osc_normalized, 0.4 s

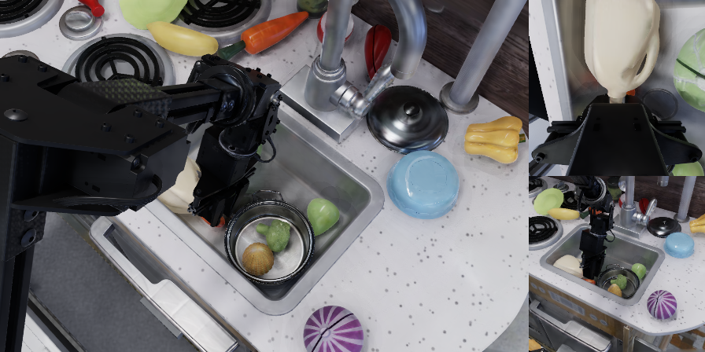R 283 91 -17, -43 -2 -90, 90 4 -43, 16. Camera 138 -114 550, 33 31 -89, 68 -73 0

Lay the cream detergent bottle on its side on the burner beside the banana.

[-0.008, -0.002, 0.368, 0.003, -0.009, 0.002, 0.62]
